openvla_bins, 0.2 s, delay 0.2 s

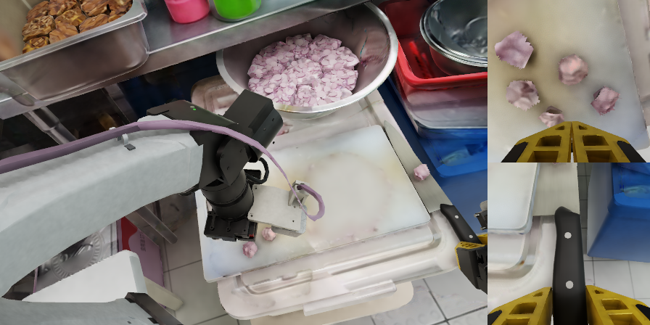R 343 124 509, -8 -19 98, 95 -33 1, 23. L 3 97 543, 19 51 84, -16 86 -48, 0. Camera 561, -17 -53 -83

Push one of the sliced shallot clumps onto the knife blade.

128 128 128 128 128 128 0 128 128 128 127 128 128 0
